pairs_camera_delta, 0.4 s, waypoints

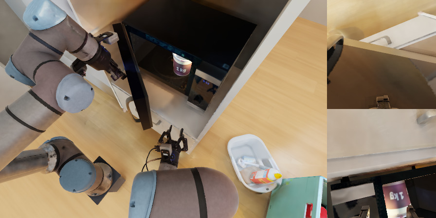R 61 97 729, 23 -82 53, -95 -31 -7, 50. L -163 -134 612, 36 25 90, -49 -77 41, 1. Camera 1094, 0 -47 -88

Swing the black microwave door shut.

R: position x=+41 y=-45 z=-30 rotation rx=-5.5 ry=+27.6 rz=-5.3 grip=+8 | L: position x=+120 y=-33 z=+18 rotation rx=+0.4 ry=-8.1 rz=-15.7 grip=-1
